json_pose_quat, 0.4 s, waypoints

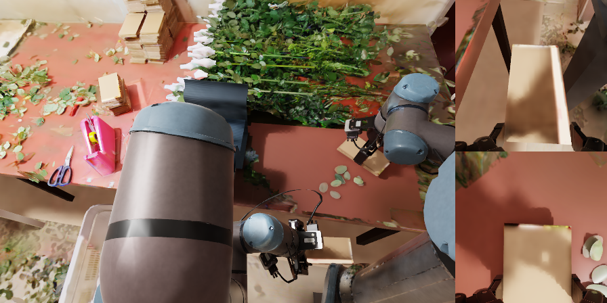R 458 -302 28, 0 0 -100, -74 68 0, 78. L 161 -111 -42, 2 -45 -89, -100 -4 0, 77. Camera 51 27 781, 47 14 -87, 9 -99 -11
{"right": {"position": [0.458, -0.302, 0.028], "rotation": [0.001, -0.403, 0.915, -0.001], "gripper": 0.078}, "left": {"position": [0.161, -0.111, -0.042], "rotation": [0.159, 0.702, -0.674, 0.168], "gripper": 0.077}}

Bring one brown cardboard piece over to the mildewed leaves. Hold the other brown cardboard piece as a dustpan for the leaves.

{"right": {"position": [0.458, -0.302, 0.016], "rotation": [0.001, -0.402, 0.916, -0.001], "gripper": 0.038}, "left": {"position": [0.166, -0.114, -0.042], "rotation": [0.154, 0.722, -0.652, 0.172], "gripper": 0.037}}
